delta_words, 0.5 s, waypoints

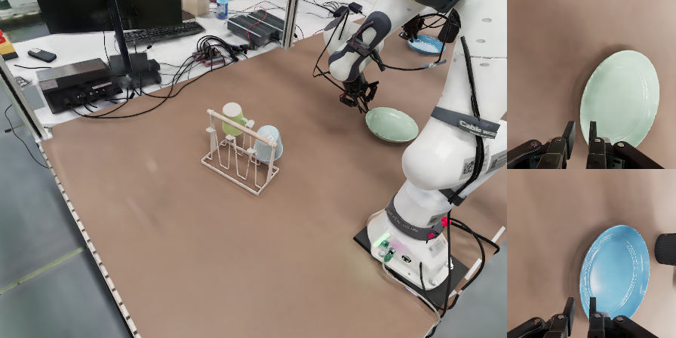R 879 688 1580, 56 79 25, 72 -61 33, 20. L 461 682 943, 55 83 -5, 83 -56 -8, 20. Camera 762, 5 74 67, 100 -7 0

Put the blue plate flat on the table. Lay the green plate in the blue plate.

R right 30 down 55 away 17 tipaway 0 open 1 L right 30 down 58 near 4 tipaway 0 open 1
